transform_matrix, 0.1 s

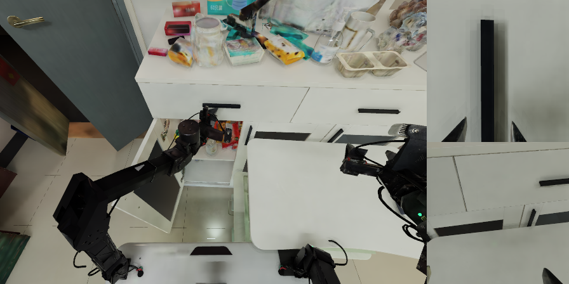R 229 -370 645, 88 -20 -42, -23 -97 -1, 87. L 477 -17 508, 88 -46 -10, -9 6 -99, 33. Camera 25 -7 993, 55 0 -83, -1 -100 0
right matrix: 0.409 -0.229 0.883 0.229 -0.104 -0.973 -0.205 -0.370 0.906 -0.008 -0.422 0.645; gripper: 0.087
left matrix: -0.465 -0.088 0.881 0.477 -0.885 0.056 -0.461 -0.017 -0.008 -0.995 -0.104 0.508; gripper: 0.033

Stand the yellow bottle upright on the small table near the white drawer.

right matrix: 0.399 -0.228 0.888 0.230 -0.095 -0.974 -0.207 -0.370 0.912 -0.002 -0.410 0.648; gripper: 0.088
left matrix: -0.446 -0.102 0.889 0.476 -0.895 0.022 -0.446 -0.015 0.026 -0.995 -0.101 0.504; gripper: 0.073
